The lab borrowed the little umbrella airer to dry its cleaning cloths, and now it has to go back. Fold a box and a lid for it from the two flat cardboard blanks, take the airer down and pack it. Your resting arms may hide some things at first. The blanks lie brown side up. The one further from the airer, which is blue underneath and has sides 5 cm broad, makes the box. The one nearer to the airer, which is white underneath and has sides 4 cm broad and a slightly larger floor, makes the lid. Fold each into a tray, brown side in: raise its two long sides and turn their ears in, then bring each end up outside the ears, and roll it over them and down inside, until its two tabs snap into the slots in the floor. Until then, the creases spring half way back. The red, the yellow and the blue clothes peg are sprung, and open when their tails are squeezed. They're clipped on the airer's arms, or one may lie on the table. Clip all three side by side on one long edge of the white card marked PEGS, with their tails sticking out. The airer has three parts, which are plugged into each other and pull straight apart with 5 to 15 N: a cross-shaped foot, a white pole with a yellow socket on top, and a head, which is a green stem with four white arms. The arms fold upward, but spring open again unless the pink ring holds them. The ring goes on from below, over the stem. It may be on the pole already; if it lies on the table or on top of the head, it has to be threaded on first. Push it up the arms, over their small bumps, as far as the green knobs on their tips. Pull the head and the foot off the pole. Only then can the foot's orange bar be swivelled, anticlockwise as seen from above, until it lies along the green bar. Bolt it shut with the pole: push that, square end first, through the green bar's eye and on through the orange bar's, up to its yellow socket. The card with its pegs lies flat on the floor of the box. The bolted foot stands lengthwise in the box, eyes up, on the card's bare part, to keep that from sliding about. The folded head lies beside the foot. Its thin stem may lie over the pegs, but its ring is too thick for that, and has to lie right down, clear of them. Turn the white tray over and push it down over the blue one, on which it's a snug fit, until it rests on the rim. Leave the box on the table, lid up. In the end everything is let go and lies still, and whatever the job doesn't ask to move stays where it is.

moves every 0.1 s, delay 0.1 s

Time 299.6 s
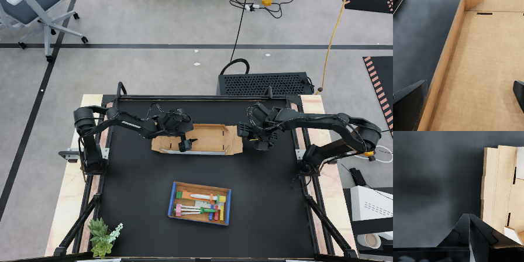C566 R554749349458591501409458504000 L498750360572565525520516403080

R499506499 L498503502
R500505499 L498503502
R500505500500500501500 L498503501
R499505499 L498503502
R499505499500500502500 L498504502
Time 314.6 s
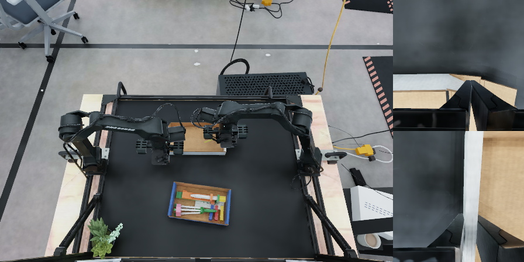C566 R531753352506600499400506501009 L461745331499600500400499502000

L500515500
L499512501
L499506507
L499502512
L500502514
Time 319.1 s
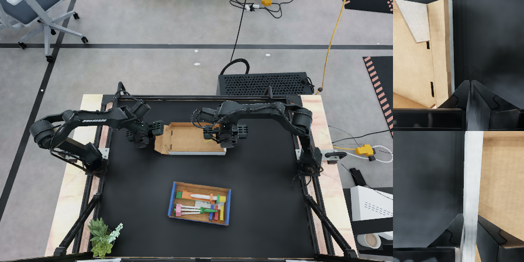C566 R531753352506600499400506501009 L452753353549587498413549502002

L515500500
L509497500500500500518
L504495500500500501518
L503493500500500500526
L504493500500500500517
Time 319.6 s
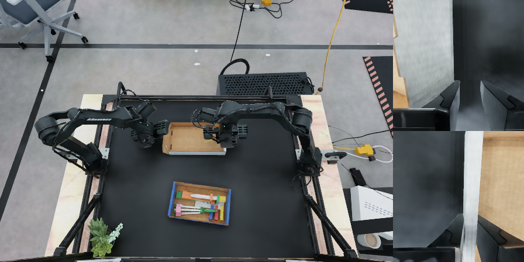C566 R531753352506600499400506501009 L458752353549587498413549501023

L507491500500500500510
L509490500
L510488500
L507492500
L509496500
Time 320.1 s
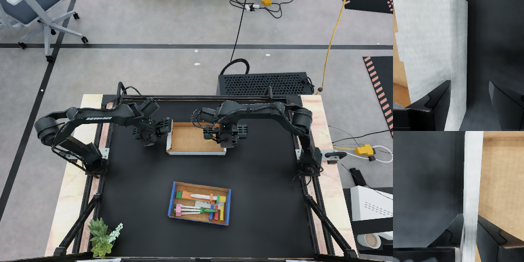C566 R531753352506600499400506501009 L462747353549587498413549501035

L512498499
L515498499
L510498500
L510501499500500505493
L511501499501500510493
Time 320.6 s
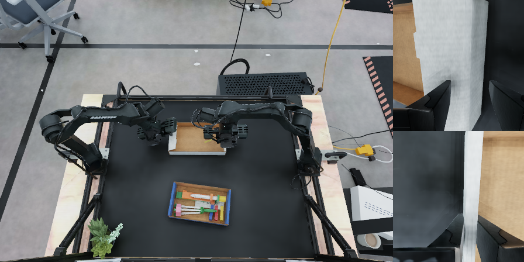C566 R531753352506600499400506501009 L467746353548587498413549502034

L509501499501500509500
L504501500500500504500
hold
R501500500500500501514
R501499500500500503500
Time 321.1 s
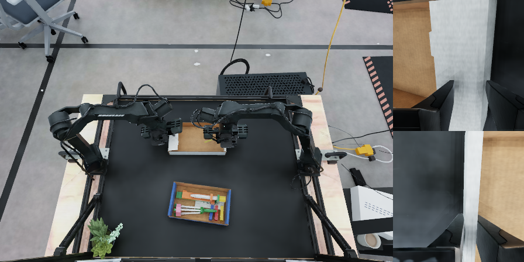C566 R531753352506600499400506501009 L470747353540591499409540502029

R501500500500500504511 L499505500500500509500
R499498500501500505500 L500509500500500516500
R499498500500500504500 L500507500501500512500
R499495500500500505500 L498506500500500509500
R499492500500500507500 L499505500500500509500
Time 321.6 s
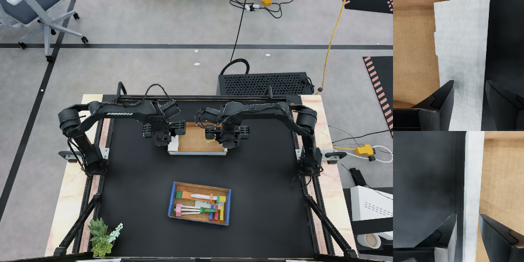C566 R532753352501600499400501501021 L470749353526596499404526502029

R499491500500500508500 L499505500500500510500
R499492500500500507500 L499505500500500509500
R499494500500500505500 L499504500500500506500
R499494500500500505500 L498504499500500505490
R499493500500500505500 L498504499500500505490
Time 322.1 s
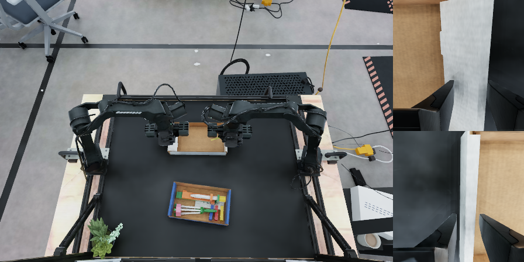C566 R532750352491600499400491502021 L470751353514599499401514503028

R499493501500500505500 L499504500500499505494
R499494500500500505500 L498504500500500505500
R499494500500500505500 L498503500500500505500
R499494500500500505500 L499504500500500505500
R499494500501500505500 L499504500500500505500
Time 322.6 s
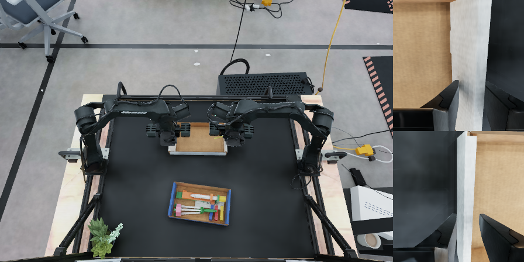C566 R532747352484599499401484502021 L470752353507600499400507502020

R499494500501500505500 L499503500500500505500
R499494500500500504500 L498502499500500505500
R498496500 L498502500500500503493
R499498500 L498501500500500501493
R499498501 L498501500500500500491
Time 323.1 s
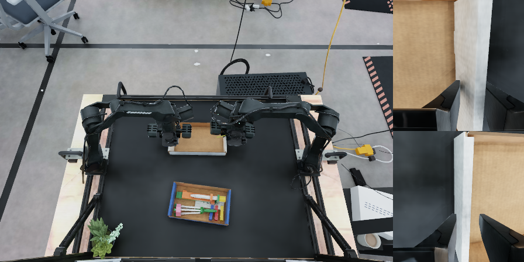C566 R532745352479598499402479502021 L469753353499600499400499503017

L498501499500500500494
R499498500 L497501499500500500487
L497500500500500500489
L498500500500500501493
L499500500500500501493
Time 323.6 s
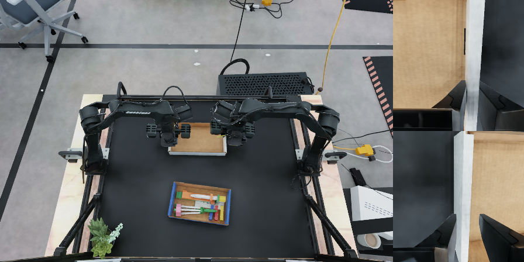C566 R531745352478598499402478502021 L468754353499600499400499502009

L500500500500500500493
hold
hold
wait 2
R505498500500500503515
R510495500500500506515
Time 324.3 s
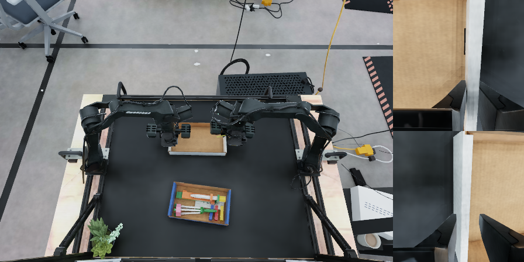C566 R532745352478597499403478502023 L468754353499600499400499502009

R513494500500500507509
R513493500500500507500
R513493500500500507500
R511494500500500506500
R510493500501500507511 L500496500500500498493
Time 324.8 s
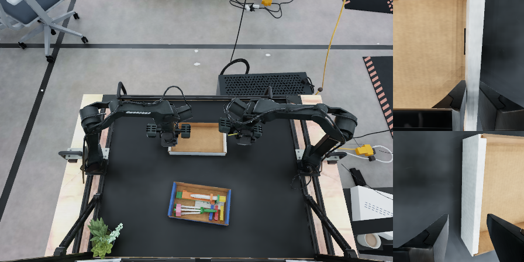C566 R537742352467594499406467502035 L468754353499600499400499502009

R509491500500499508511 L500492500500500497493
R510490500500499510507 L500490500500500496493
R509489500500500510500 L502490500500500495493
R506490499500500511505 L501488500500500494493
R501490500500500513505 L502486500500500493493
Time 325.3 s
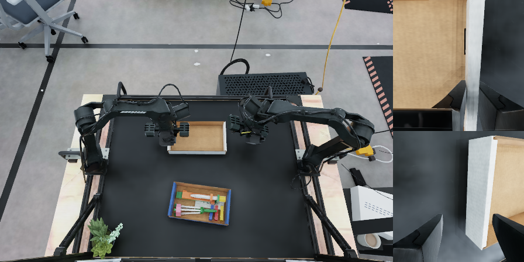C566 R542736352452588500412452502046 L468750353504600499400504502008

R500491500500500512500 L502486500500500494493
R499490500501500512500 L502485500500500493493
R498489500501500513500 L501485500500500493493
R497489500500499513500 L502484500500501493493
R497488500500499513508 L502484500500500493493
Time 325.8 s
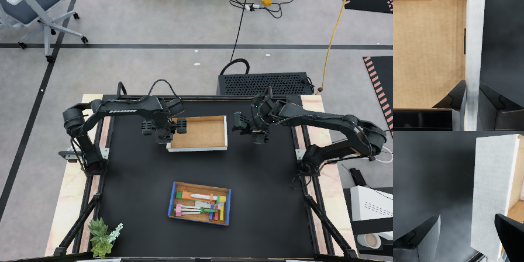C566 R542732352435576501424435501050 L468744353514599499401514501008

R496488500500500513508 L502484500500500493493
R496489500500500513505 L501484500500500493493
R498494500500500507500 L501490500500501495493
R498492499500500509505 L501496500
R497487499500500514505
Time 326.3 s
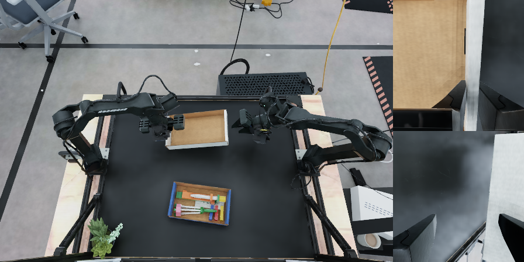C566 R540727352420561500439420501058 L468737353524597499403525502008

R497489500500500512500
R497489500500499512500
R497487500500500515500
R497489499500500512500
R497490500500500511508
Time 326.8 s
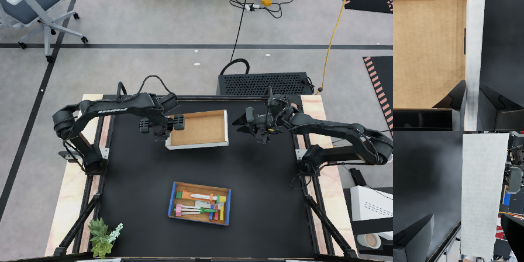C566 R538720352408540501460408501061 L469737353525597499403525502008

R497488500500499513508
R497489499500500512505
R495496499500500506500
R492501500
R491503501
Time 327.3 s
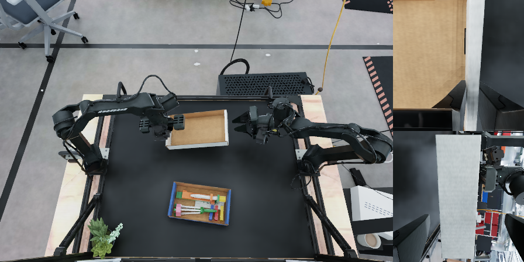C566 R536716352403525501475403501069 L469737353525597499403525502008

R492502501
R493502501
R493501500
R494502500
R495502501
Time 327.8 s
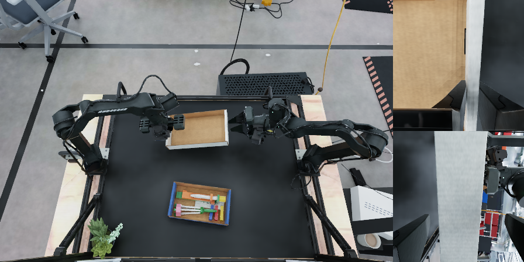C566 R532718352403525501475403500069 L469737353525597499403525502008

R495501501
R495501500
R494500500
R495501501
R495501501
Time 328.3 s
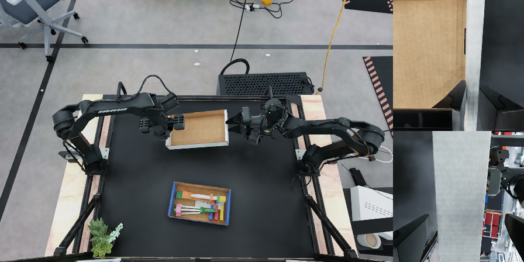C566 R530718352403525501475403500069 L469737353525597499403525502008

R495501501
R495501501
R495501501
R495501500
R497501500
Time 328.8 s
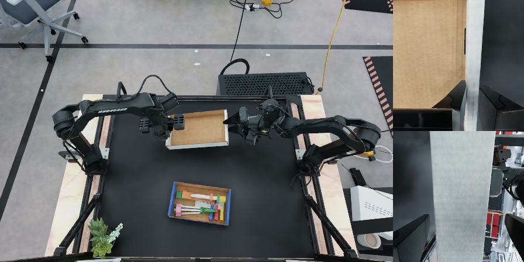C566 R527719352403526501474403500069 L469737353525597499403525502008

hold
hold
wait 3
R500504500
R500506500
R500505500
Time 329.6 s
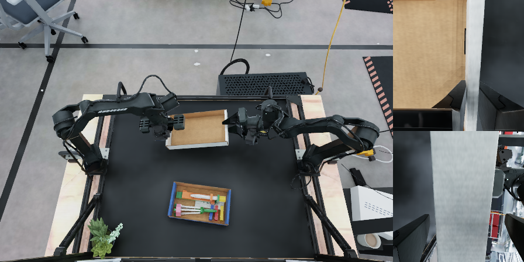C566 R527720352403526501474403500069 L469737353525597499403525502008

hold
R500500500500500500460
R500500500500500500460
R500500500500500500460
R500500500500500500460
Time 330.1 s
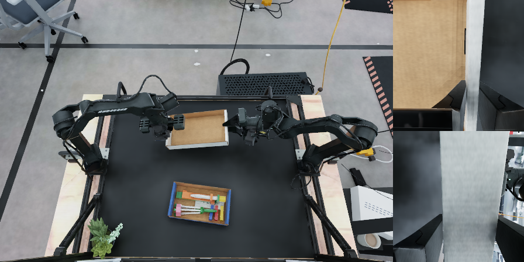C566 R527721352403526501474403500042 L469737353525597499403525502008

R500500500500500500460
R500500500500500500460
hold
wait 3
L500500499500500500517
L500500500500499500517
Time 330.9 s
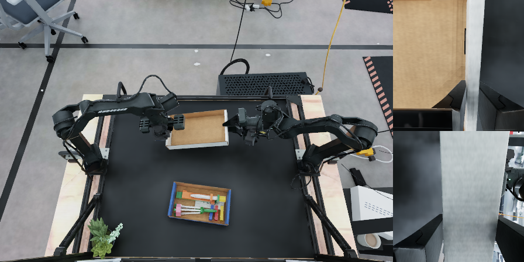C566 R527721352403526501474403500042 L469737353525597499403525502009

L500500500500499500514
hold
hold
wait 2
L498494500
L496488500
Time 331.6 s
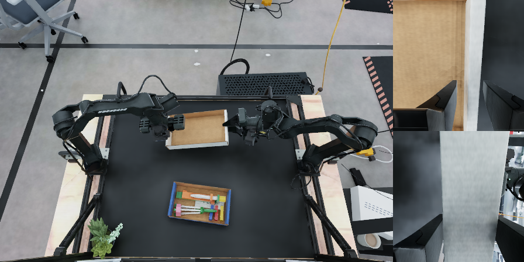C566 R527721352403526501474403500042 L469737353525597499403525502024

L496485500
L496485500
L497485500
L497485500
L493489500498497497512
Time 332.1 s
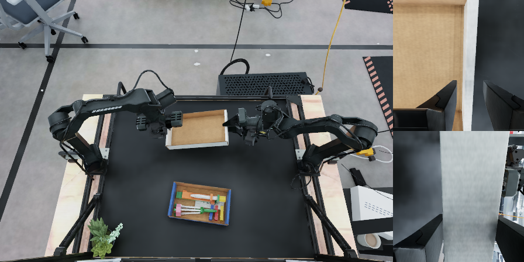C566 R527721352403526501474403500042 L467730353525597499403525501024

L489492500496493495512
L488495500496492494507
R502495500 L491497500497494495509
R505489500 L493497500498495496509
R506486500 L494498500498495497505
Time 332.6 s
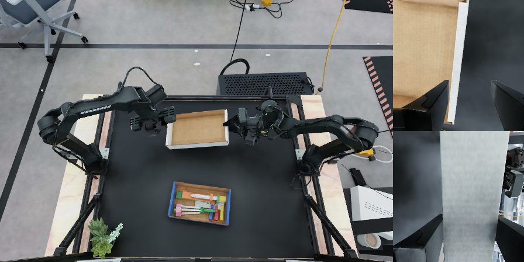C566 R527720352403526501474403500042 L463727353532595497406532491039

R505487500 L494498500498496497500
R504488500 L495498500498496497500
R503488500 L496497500499497498500
R503490500 L496498500499497498500
R502494500 L495498500499496497508
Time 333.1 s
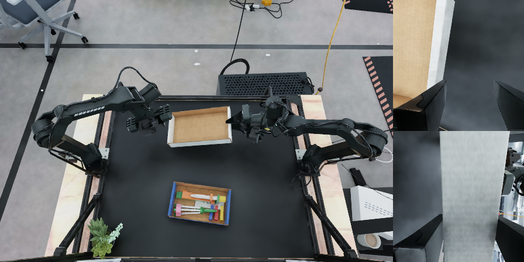C566 R529714352403526501474403501042 L460725353537593497408536483044

R500498500 L494497500498496497508
L494497500498496497505
L494498500498496497500
L495498500498496497500
L495498500498496497500
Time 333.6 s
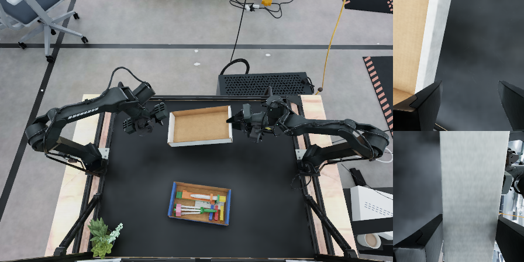C566 R530713352403526501474403501042 L457724353541591497411540476051

L496498500499497498500
R500500500495501500490 L497498499499498498509
R500500500489503500490 L496498500499498498509
R500499500486503500490 L495498500498497498505
R500499500486503500490 L496498500498497498500
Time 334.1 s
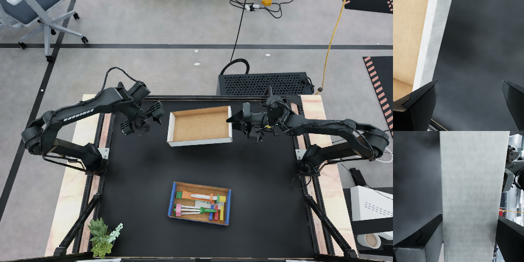C566 R529713352403526501475404510042 L455723353545589497414542471060

R500499500487503500490 L496498500499497498500
R500499499487503501490 L495499500499497498500
R500500499486503501490 L496498500499497497500
R500500500486504500490 L496498500498497497500
R500500500491502500490 L497499500
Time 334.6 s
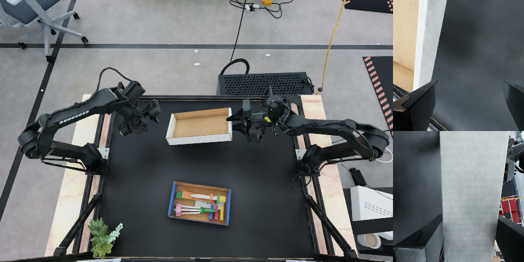C566 R530713352403525501477409533042 L453723353549587498418545465060

R500500500475506500490
R500500500456510500490
R500500499445513501490
R500500500445513501490
R500500500445513501490
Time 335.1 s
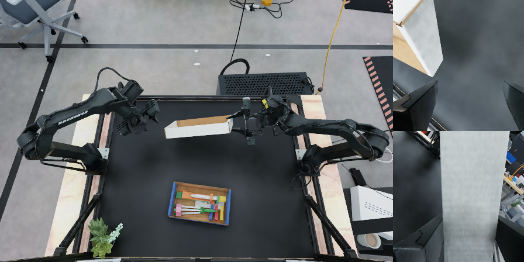C566 R530713352403526501487446583042 L452722353550587498419546463060

R500499500445513500490
R500500500446512500490
R500500500446513501490
R500499500446513501490
R500500499445513501490
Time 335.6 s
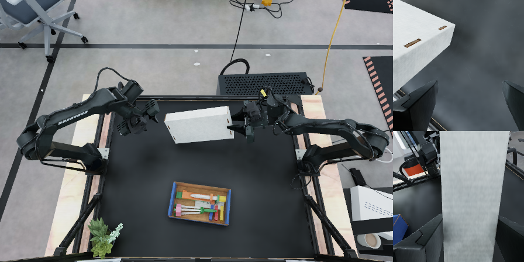C566 R530714352403526502512537592042 L452722353550587498419546463060

R500500500445513501490
R500501500446512501490
R500501500445512500490
R500500500445512500490
R500500500467508500490
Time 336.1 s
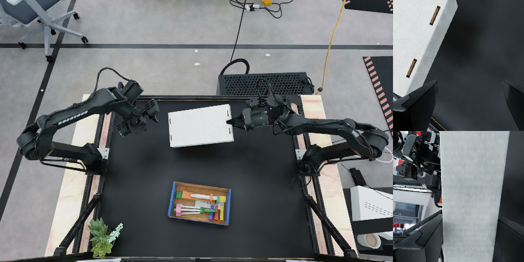C566 R530714352404527501526595519042 L452722353550587498419546463060

R500500499489503500490
hold
hold
hold
hold
